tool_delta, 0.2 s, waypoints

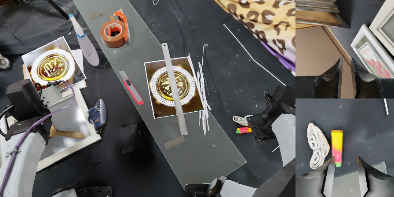R 402 710 145, 41 91 2, 17 -5 -98, 41. L -446 595 203, -69 55 47, 32 82 -48, 15. Camera 762, 0 93 37, 100 0 0

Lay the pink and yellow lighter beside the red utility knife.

R522495496503507506499 L500500500500500500501
